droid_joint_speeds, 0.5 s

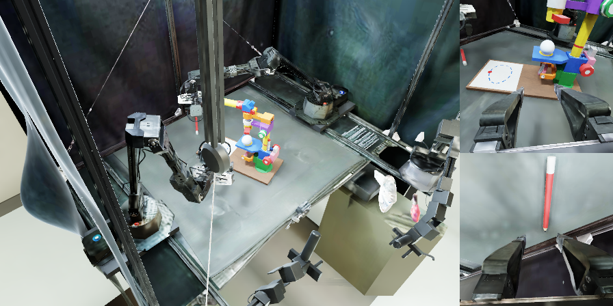R joints -33 50 -44 -13 86 -87, 344 -30 62, 16 -16 -97, 56 82 -5, 46. L joints -35 9 64 -61 -72 5, -25 118 113, 38 -91 -19, -90 -41 16, 47. Camera -682 661 1017, 54 -46 -71, -66 -75 0

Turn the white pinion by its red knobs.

[0.00, 0.03, 0.00, -0.03, -0.03, 0.02, 0.24, -0.20, 0.43, -0.43, -0.06, -0.24, -0.03, 0.21]
